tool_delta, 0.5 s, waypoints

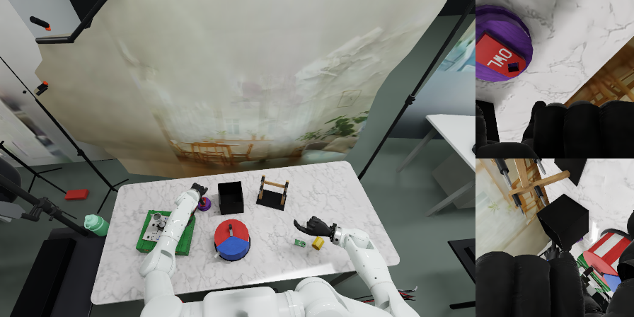R 298 1092 445, -40 83 39, 78 53 -33, 69, tips -19 -97 207, -14 -182 206, -9 -122 125, 3 -126 100, 12 -120 79. L -268 1208 662, 0 100 0, -2 0 100, 77, tips -52 90 221, -42 185 206, -22 124 120, -8 125 110, 5 126 101. Camera 1296, -2 78 62, 100 3 0

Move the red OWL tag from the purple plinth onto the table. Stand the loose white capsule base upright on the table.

R564586575457539460499 L500500499500500500499
